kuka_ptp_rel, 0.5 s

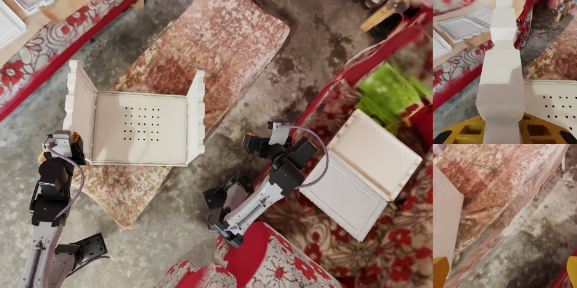R joints -63 54 80 -87 -33 -34, 153 -417 311, 67 -13 -73, -31 -95 -11, 94. L joints -26 68 52 -7 -3 -5, 359 149 265, 85 -35 -39, -36 -93 6, 13. Camera 97 -22 1249, 9 -24 -97, -36 -91 20

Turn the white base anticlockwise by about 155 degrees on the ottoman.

R: PTP_REL {A1 -8.49, A2 2.60, A3 -1.45, A4 3.26, A5 4.38, A6 2.80}
R: GRIP(93.8)
L: PTP_REL {A1 -10.63, A2 -0.01, A3 -0.63, A4 -3.26, A5 -16.05, A6 -4.54}
L: GRIP(0.0)
